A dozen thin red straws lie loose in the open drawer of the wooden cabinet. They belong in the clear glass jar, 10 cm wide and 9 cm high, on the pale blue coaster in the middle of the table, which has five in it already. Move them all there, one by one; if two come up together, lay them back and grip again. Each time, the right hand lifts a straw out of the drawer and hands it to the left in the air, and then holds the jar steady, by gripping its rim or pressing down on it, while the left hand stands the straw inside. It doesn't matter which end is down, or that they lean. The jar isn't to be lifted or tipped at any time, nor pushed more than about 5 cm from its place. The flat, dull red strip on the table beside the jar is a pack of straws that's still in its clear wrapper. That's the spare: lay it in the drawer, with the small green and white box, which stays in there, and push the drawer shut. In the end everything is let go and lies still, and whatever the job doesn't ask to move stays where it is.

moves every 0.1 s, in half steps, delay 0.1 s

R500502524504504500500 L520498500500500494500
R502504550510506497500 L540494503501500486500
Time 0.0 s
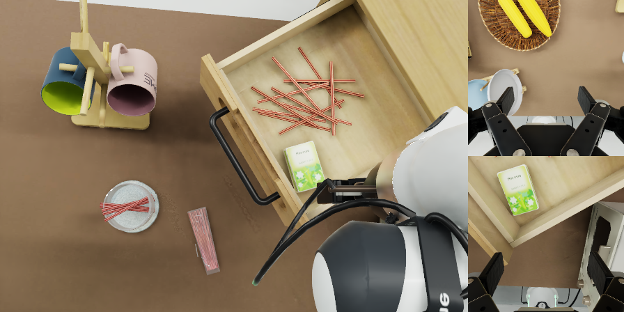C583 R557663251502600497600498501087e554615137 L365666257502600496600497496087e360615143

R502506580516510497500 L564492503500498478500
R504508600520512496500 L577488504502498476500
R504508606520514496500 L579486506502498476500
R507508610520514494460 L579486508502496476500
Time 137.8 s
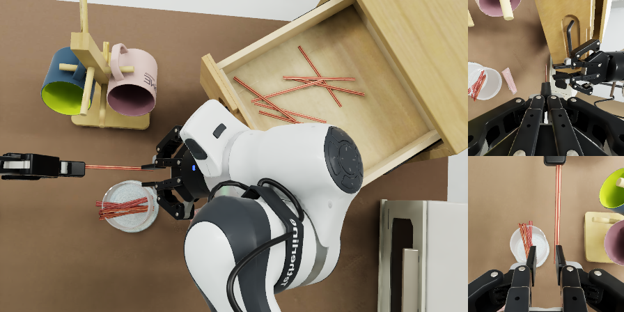C583 R480688258438578498498502600023e551617144 L456678259585553499553415499002e367617148

R491588467504502476500 L452572456499496532497
R491586467504502476500 L458574455499494532498
R491586467506502475500 L466572457501494532498
R491586467506502475500 L472570456500494530498
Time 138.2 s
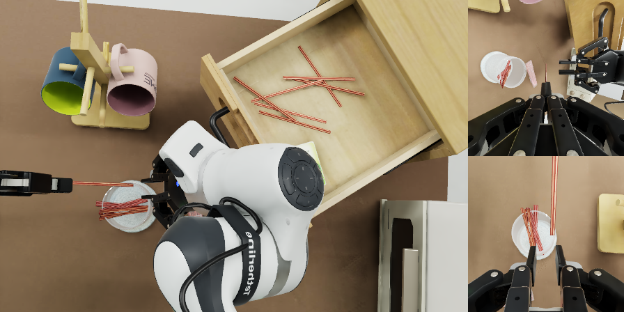C583 R479700253446584497498502600023e549617143 L450687254576564498564424500002e367616144

R491584465506502475500 L477566458500496528498
R492556475505500482500 L482546469502496520498
R495548482505500486500 L484536475501496516498
R497542490505500486500 L484530481501496514498
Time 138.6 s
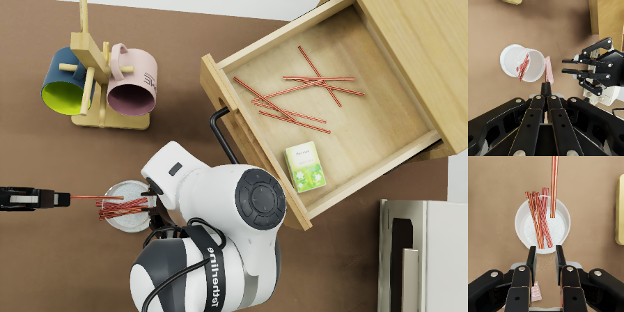C583 R478712248455589497498502600023e547617142 L448695249568574499574432500002e367615141

R498544494505502488500 L487528483501496514498
R494542496505502488500 L489526485501496512498
R492538501505500490500 L493522487501496510498
R490532505505500492500 L495516488500496506498
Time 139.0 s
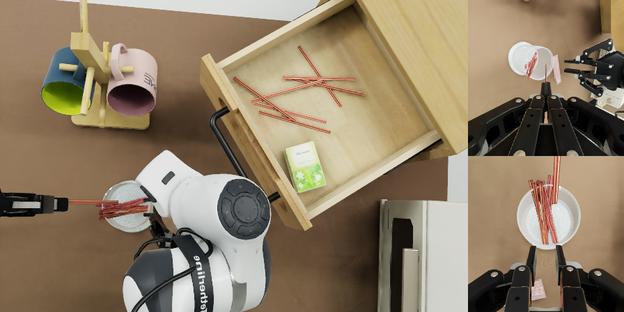C583 R478718246460592498499502600023e546617142 L446699248563577499577437500002e367614140

R491530509504500494500 L495510492
R491528511504500496500 L496508494
R491526511504500496500 L496506494
R491526511504500496500 L496506496
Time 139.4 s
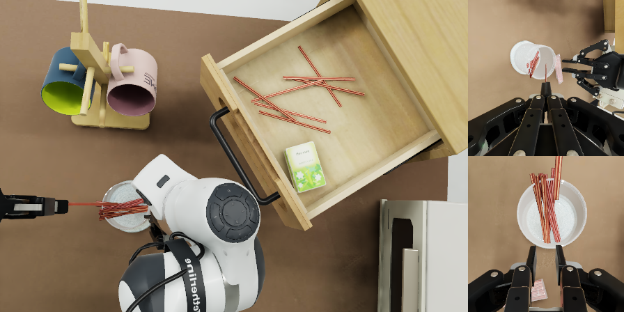C583 R478722245463593498498501600023e546618143 L446700247563578499578437500002e367614139

R491524511504500496500 L498504496
R491518511504500496500 L500502496
R491512511
R491508511
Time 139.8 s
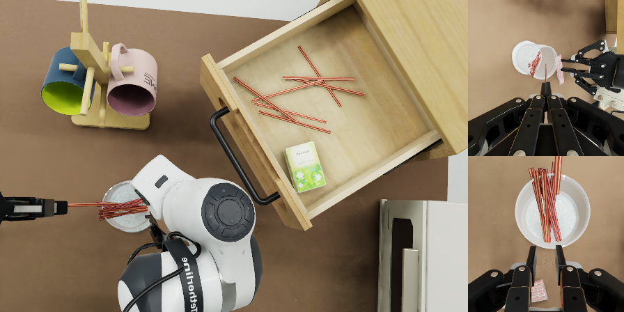C583 R478724245465594498498502600023e546618144 L446700246562579500579438501002e367614139

R491506513
R491506513
R491506511
R493504507
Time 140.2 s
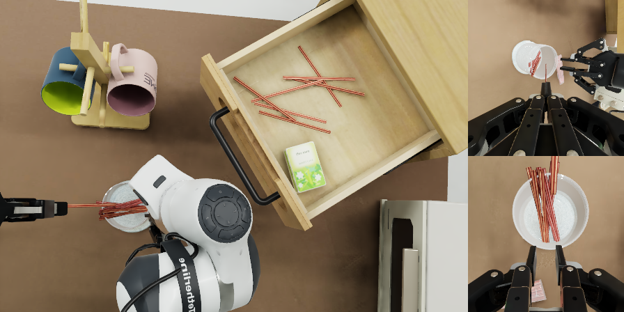C583 R478725246465594499498500600023e545618145 L446700246562579500579438501002e367614138

R494502506
R498498506
R498498504
R498496504
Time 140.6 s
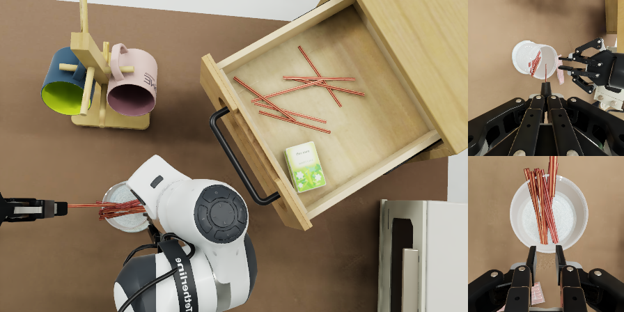C583 R477725246466594500499500600023e545619145 L446700246562579500579438501002e367614138

hold
hold
hold
hold
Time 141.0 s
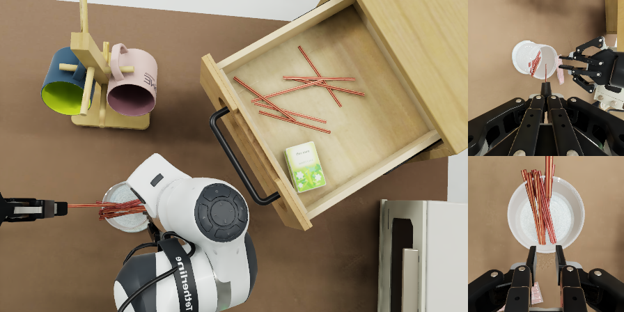C583 R477725247465594500499499600023e545619146 L446700246562579500579438501002e367614138

hold
R502510494
R503520492
R505528490 L510518501
R507534489 L520534502
R507528489 L534560501
R507520491 L546578500
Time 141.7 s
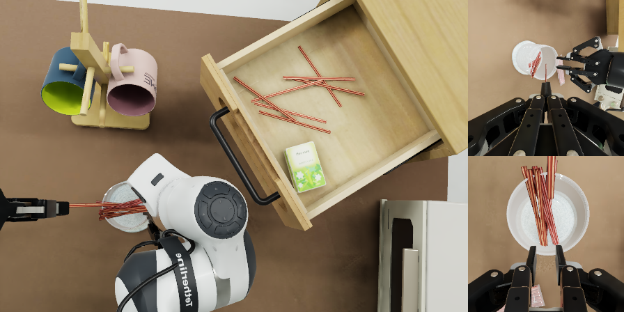C583 R477728247465594499499501600023e545620147 L447703246561579501579439501002e368615140

R507520489 L542570501
R507520489 L544572502
R507520489 L546572504
R507520489 L535554505
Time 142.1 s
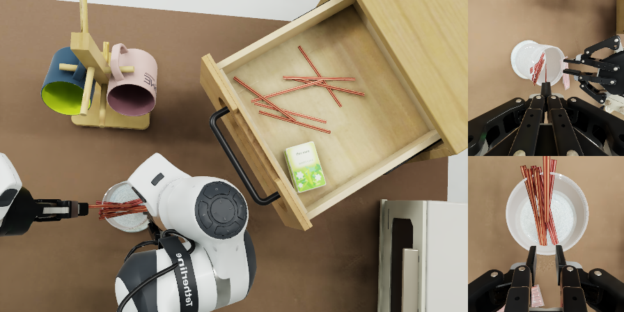C583 R477728247465594499499500600023e545620147 L452713246560580500580440502002e370616144

R507518487 L532546503
R507518487 L528540504502502496498
R507518487 L523524506504502494514
R507518485 L516514505504502494512
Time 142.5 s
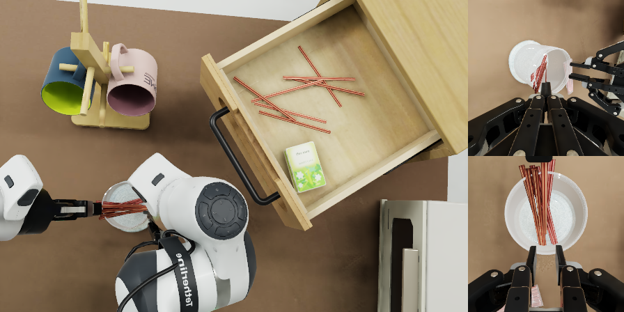C583 R477728247465594500499500600023e545620147 L456721246560580500580441503002e372618149

R507518485 L512506505504502494512
R507518485 L508500505504504494500
R507518485 L508500503502504494500
R507518485 L508500503502502494500
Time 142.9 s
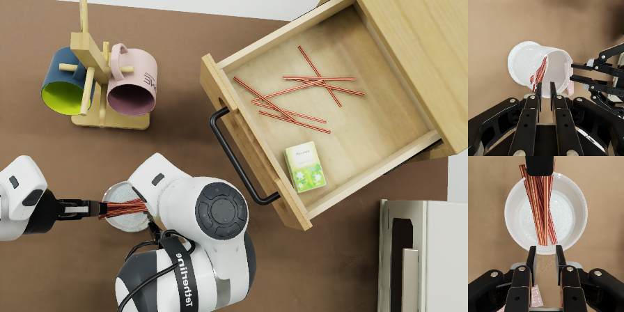C583 R477728247465594500499500600023e545620147 L457722246560580501580440502014e372619149

R507518485 L506500504
R507518485 L504500504
R507518485 L502500504
R507518485
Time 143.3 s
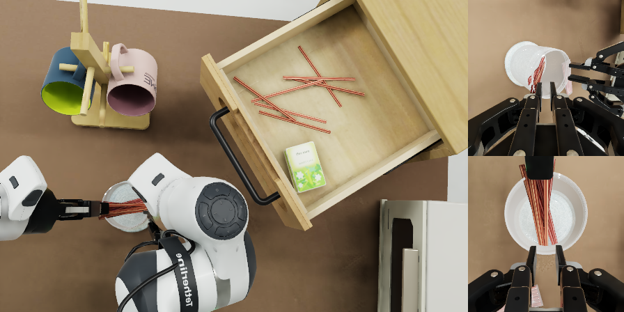C583 R477728247465594500499500600023e545620147 L458722246562579500579438501014e372619150

R507518485
R507518485 L488482503
R507518485 L476466502
R509494487 L464436505500500496500
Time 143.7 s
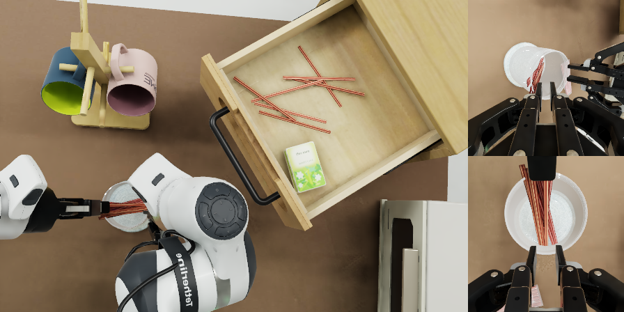C583 R477728247465594500499500600023e545620147 L458721247562578501578438501014e372619150

R513468489 L452410502499502490500
R525428492500500496500 L454388500497502484500
R538388497500502494500 L458378499497502482500
R554352500497506490500 L470376502497504482507
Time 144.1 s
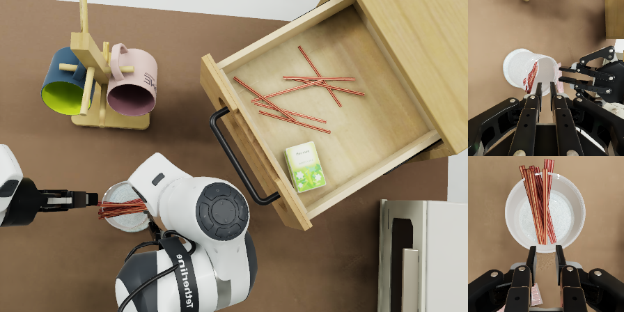C583 R478723248466594500499499600023e545618144 L453708251567574503574433501014e370617146

R562336503497508486500 L482378503497504482507
R566334503495508486500 L491382507497504482513
R566338503495508486500 L493384509496504480506
R567344505495508486500 L493386511496504480511
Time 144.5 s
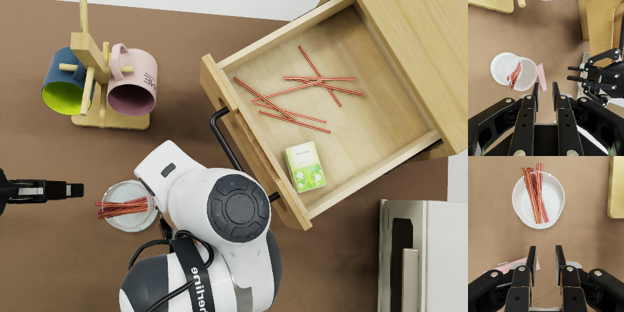C583 R486703250471596501503499600023e546615138 L452692254573568503568427500024e368615143

R565348507495508486500 L493384511494504480506
R569354511493508487505 L493384513495504482511
R573356514493508487505 L493384513495504482506
R590370521493508489505 L493386513495502482511
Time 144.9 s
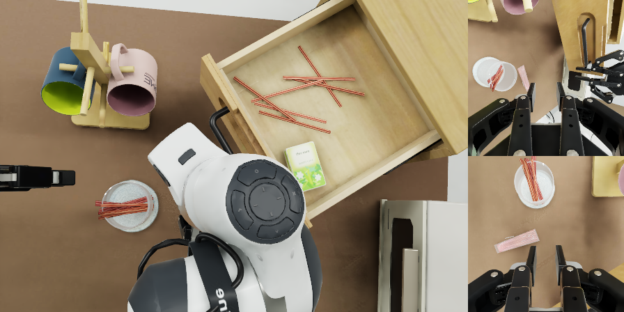C583 R496681252478598502507500600025e547614136 L453675258580560503560420499035e366615143

R601382530493506489500 L493388515493502483507
R601416534493506491493 L495410510491502487506
R595444537493504493493 L494430506489502489500
R589464535494504494493 L496448504489502493500
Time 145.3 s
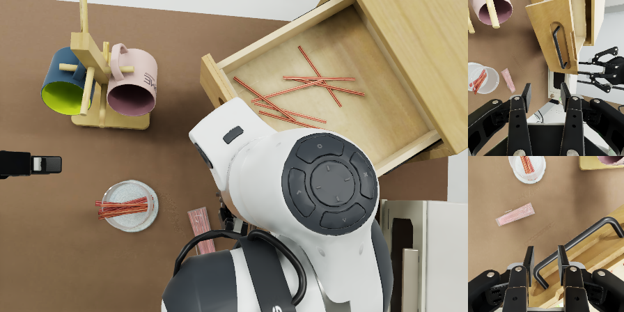C583 R513664257486599502513500599022e549616140 L452658261585552503552415497044e366615144

R560476523494500496500 L496468500490502495500
R562482521494498496500 L496482496490500497500
R570484519496496496500 L494492494490500499500
R582484522496498494500 L493496491488500501500
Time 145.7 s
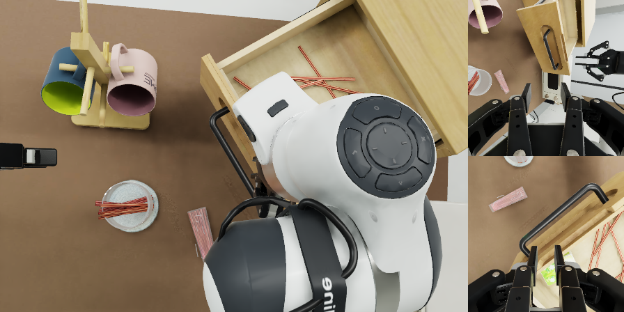C583 R522663261489599501516501599021e551618144 L453654263587550503550413497044e365616145

R567486515496496496500 L491496491490502501500
R570486517496496496500 L491496491490502501500
R572488518496496496500 L491498493492502501500
R582488522496498496500 L494500494494500502500
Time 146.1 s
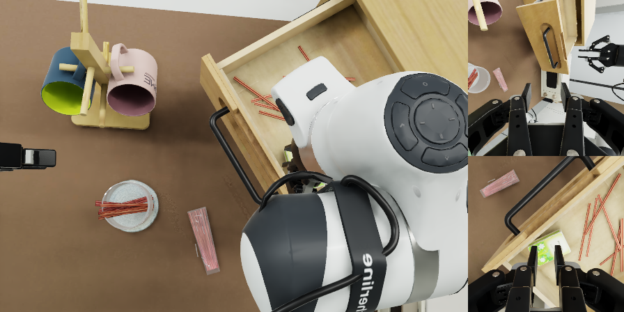C583 R534662265493600501518500598021e553620148 L453654262587549502549413499044e365616145

R566490517 L498502496
R568496519496498496500
R572500522496496496500 L500504498
R580504526496498494500
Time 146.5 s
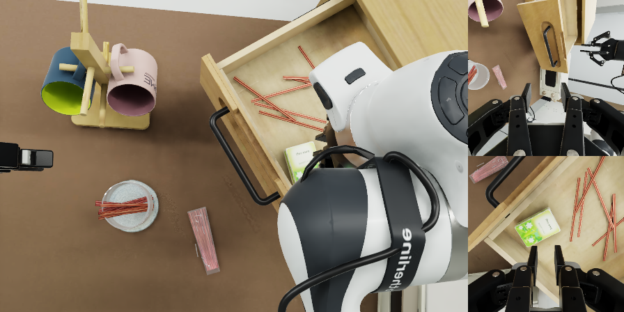C583 R545663269496600501520500598021e555622152 L452654262587549501549413501044e365616145

R564500519
R558516521496496498500
R554530526498496496500
R557544530498498496500
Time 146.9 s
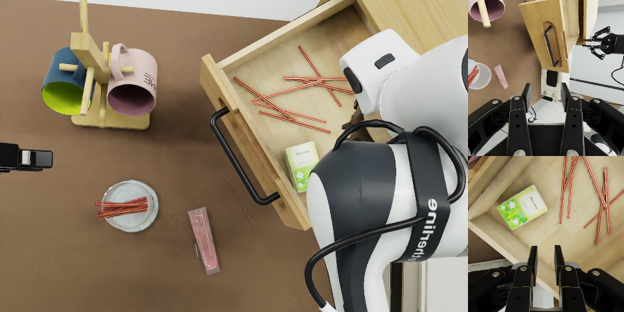C583 R556667273500600499522501597021e557626157 L452654262587550501550413501044e365616145

R542532525
R528544528500498498500
R516554529502498496500
R511568531502498494500
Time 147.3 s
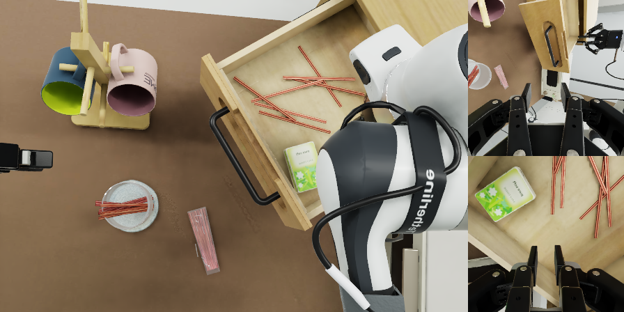C583 R561674277502600498524501597021e558629160 L452654262587550501550413501044e365616145

R506556522
R501558514
R501552510502502496500
R502546506
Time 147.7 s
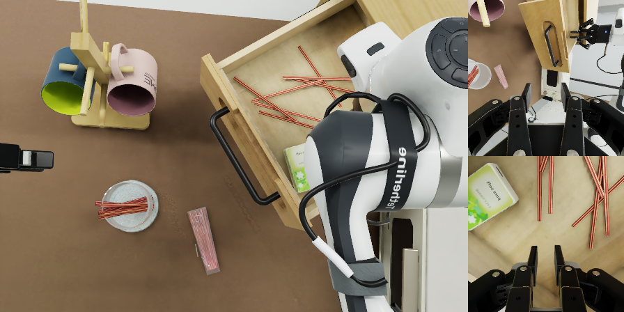C583 R562684281504600498523501597021e558631163 L452654262587550501550413501044e365616145

R502542502
R502534500
R502526498
R502520496
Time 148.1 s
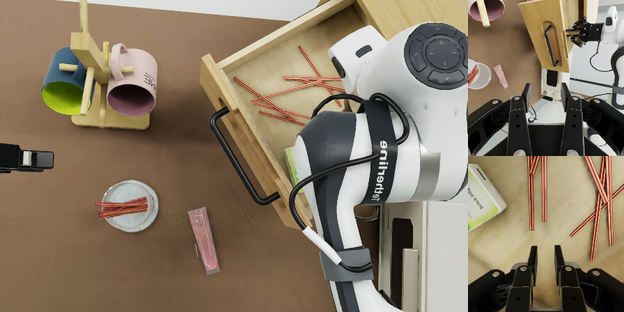C583 R562692283506600498524500597021e558632164 L452654261587550500550413501044e365616145

R502516496
R502516494
R502516494
R502516494
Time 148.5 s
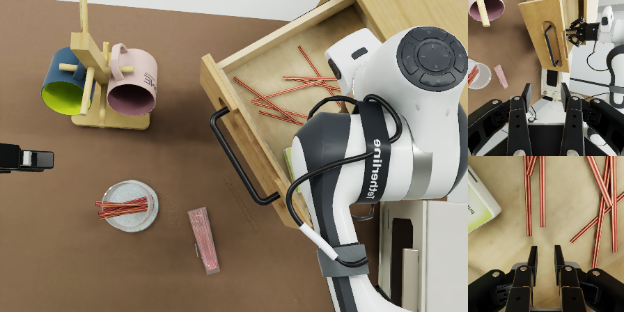C583 R562695283506600498524500597021e559632164 L452654261587550500550413501044e365616145

R504510494
R504504494
R504498494
R504496494
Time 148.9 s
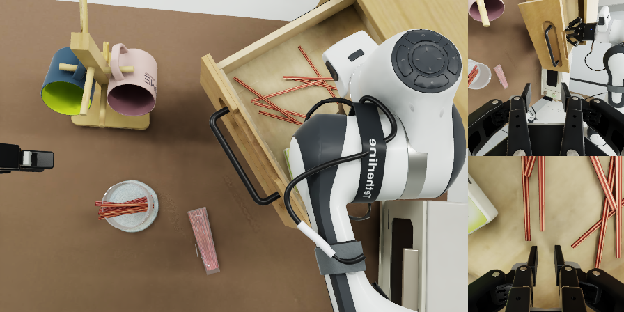C583 R562697283506600498524500597021e559632164 L452654261587550500550413501044e365616145

R501496492
R501494492
R501494492
R499494492
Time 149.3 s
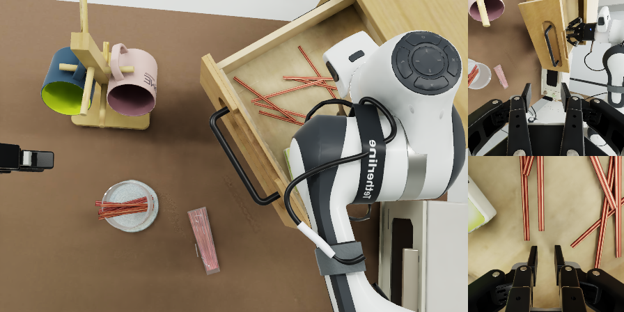C583 R562697283506600499524500597021e559631163 L452654261587550500550413501044e365616145

R500496494
hold
hold
hold
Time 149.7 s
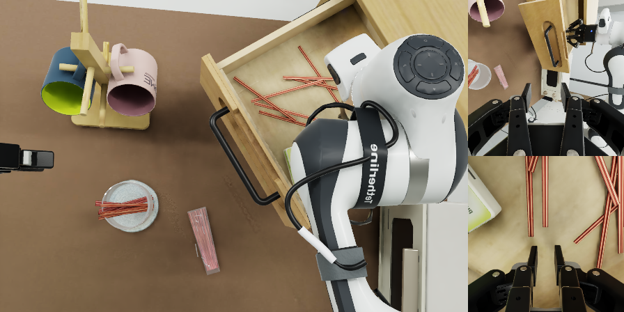C583 R562696282507600499524500597021e559630162 L452654262586550501550414501044e365616145

R496502502
R496502502
R496500502
R496500502
R496500502
R496500502
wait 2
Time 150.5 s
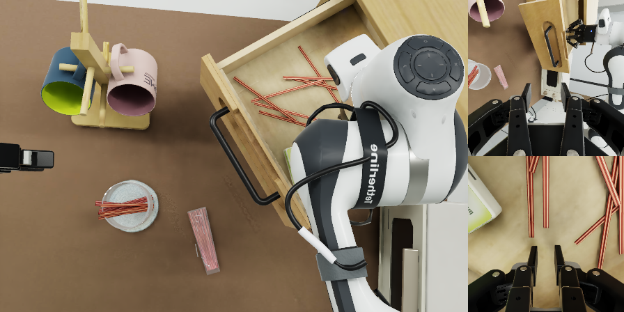C583 R562696282506600499524500597021e559630162 L452654262586550501550414501044e365616145

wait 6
R500508504
R500516504
R500524504
R500530502
R490524503
R480518504
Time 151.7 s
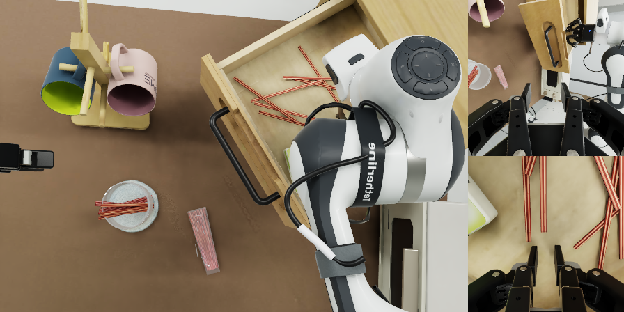C583 R562698283506600499524500597021e559631163 L452654262586550501550414501044e365616145

R470510504
R462510507
R465510509
R467510511
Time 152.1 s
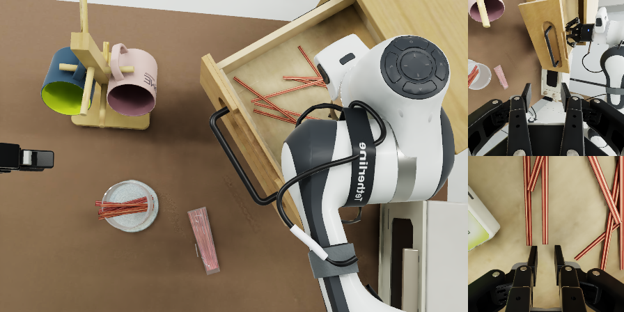C583 R557699283505600499524500597021e558631163 L452654262586550501550414501044e365616145

R471510514
R473510516
R483510513
R491510511
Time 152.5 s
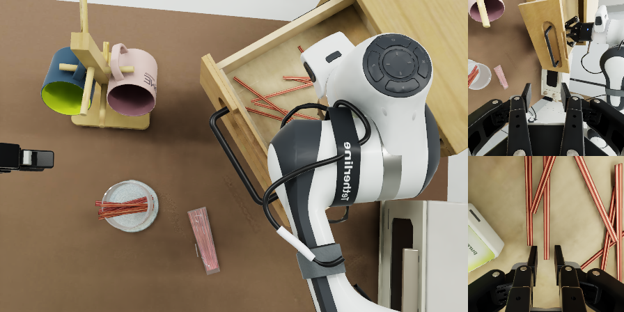C583 R554699284505600500524499597021e557631164 L452654262586550501550414501044e365616145

R500510506498500496479
R508510503496502496479
R528498496496500496479
R549484490496500496495
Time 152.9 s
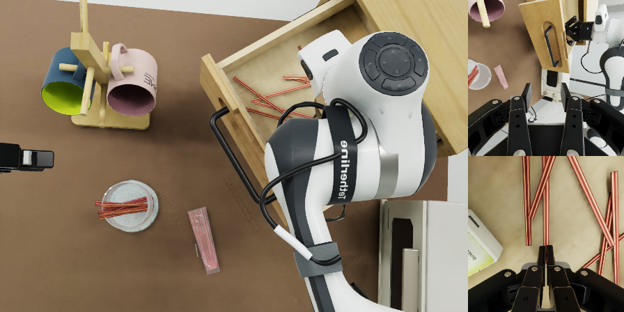C583 R553699285504600500524499597004e557632164 L452654262586550501550414501044e365616145

R571468480
R584454469
R579450464496498496500
R563434455496494498497
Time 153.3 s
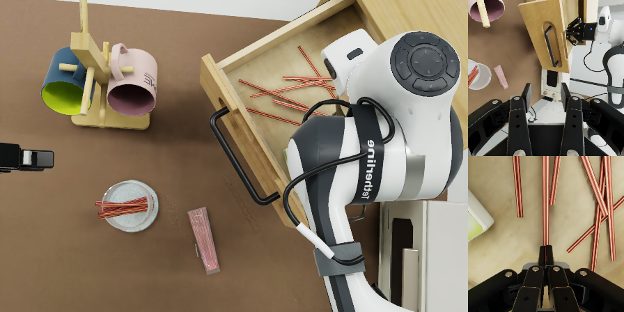C583 R562696284505600501526498596003e559631163 L452654262586550501550414501044e365616145

R546422450494492502497
R534412447494490506497
R514406447495490510497
R496406448495488512497
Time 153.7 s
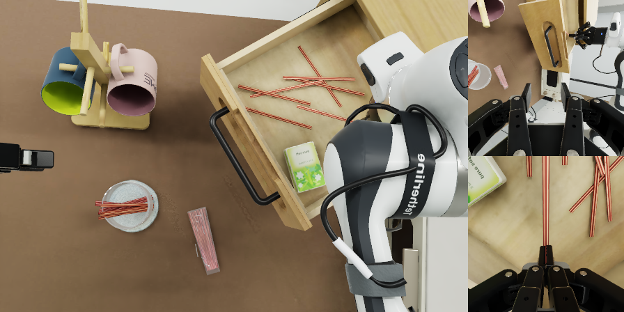C583 R569685280503600501525498597003e561628159 L452654262586550501550414501044e365616145

R480408451495488512497
R456424455495488512497
R435438461495488512497
R423450462495486514497
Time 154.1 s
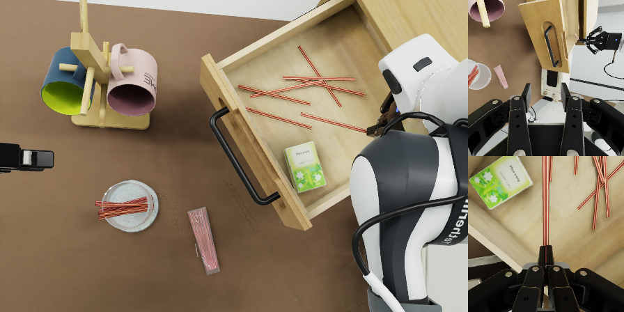C583 R564671274495600502522499598003e561625155 L452654262586550501550414501044e365616145

R415466467495486514497
R411478469495488514497
R409486469495488512497
R435494471495492508497
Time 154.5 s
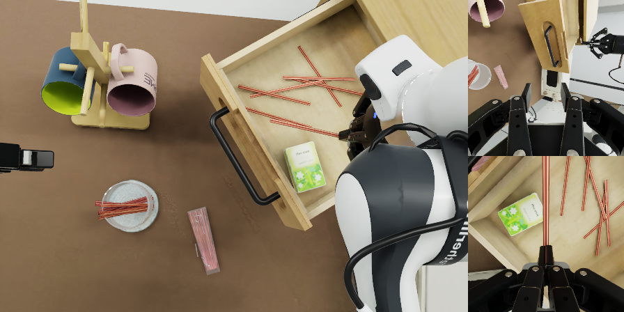C583 R552667273487599502517500599003e559624154 L452654262586550501550414501044e365616145

R433498469494492506497
R429500468495494508497
R415502467497494510497
R437502471496496506497
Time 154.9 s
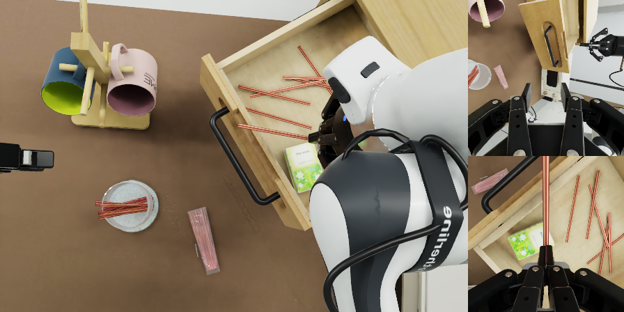C583 R540666271481598501512502599003e557623153 L452654262586550501550414501044e365616145

R436502473498496506497
R430502477501496508497
R416504479501494510497
R438506479500496506497
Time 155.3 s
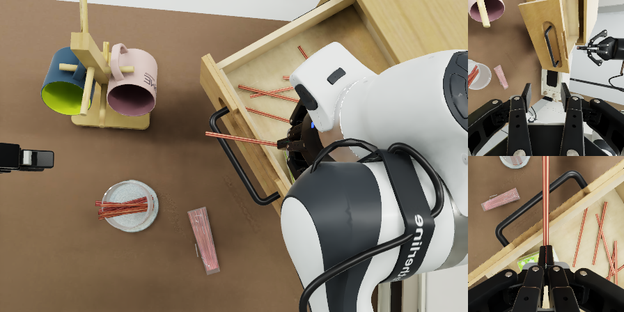C583 R529665269475597499509503600003e556622152 L452654262586550501550414501044e365616145

R434508479500496506497
R430510479503496508497
R416510479503496510497
R438510481503498508497
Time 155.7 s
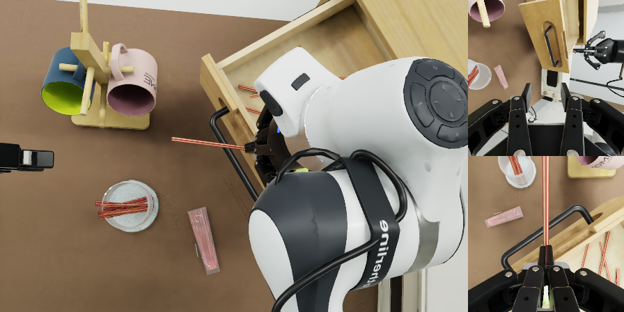C583 R515666267469595499506502600003e554621151 L452654262586550501550414501044e365616145

R436512479501496508497
R432514479503496508497
R420518478503496510497
R440516481502496506497
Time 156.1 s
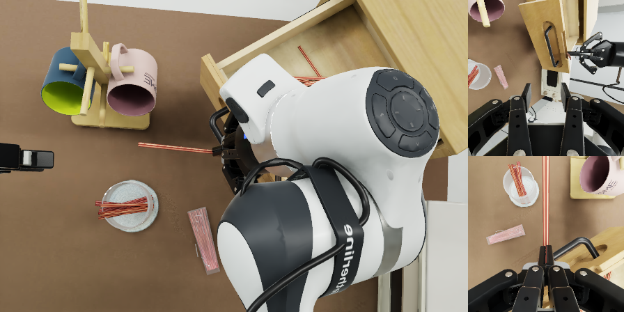C583 R506667266464593499503502600003e552621150 L452654262586550501550414501044e365616145

R438518479502496506497 L510506499
R442518481502496506497 L520512500
R440520481503496508497 L526514502
R454518482502498506497 L524512504
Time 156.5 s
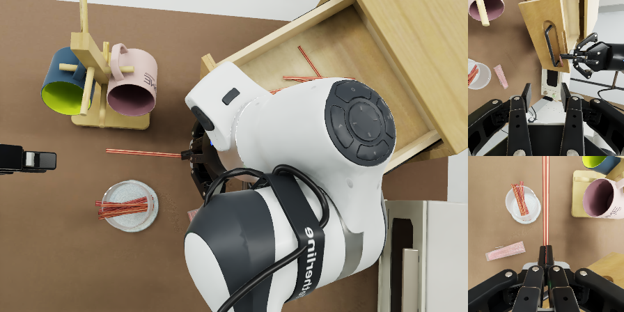C583 R495669265459591499501501600003e551620149 L453655261586550501550414501044e365616145

R463516483502498504497 L529514506
R469514484 L531516508
R473512486502498502497 L531518510
R475510486 L531518510
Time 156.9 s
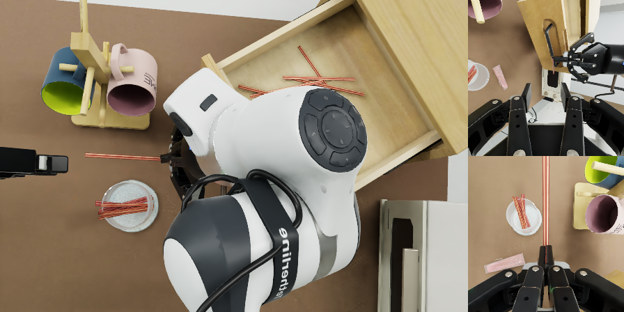C583 R488671264456590499500501600003e550620149 L456656260586551501551414500044e366616145

R485508487 L525514512
R493506489 L523512512
R499504490 L523510512
R501502490 L525512512
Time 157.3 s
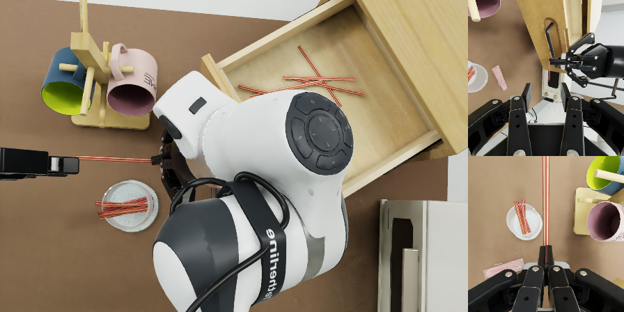C583 R485672264455590499499500600003e549620148 L459658260586551501551414500044e367616146

R501502490 L527512512
R501502492 L525512512
R502502494 L519508513
R502502496 L515506513
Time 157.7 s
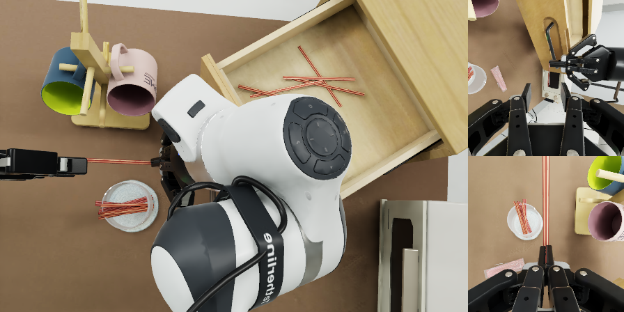C583 R485673263456590500499500600003e549620147 L461660260586551501551414500044e367617146

L511502513
L511502511
L511502511
L511502511
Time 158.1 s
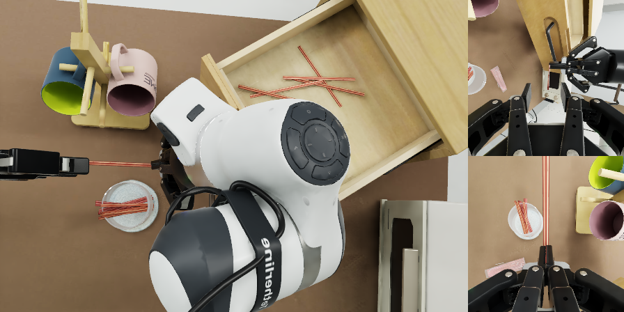C583 R486673262456590500500500600003e549619147 L461660260586551501551414500044e368617147

L511500511
L507498509
L505494510
L501492508
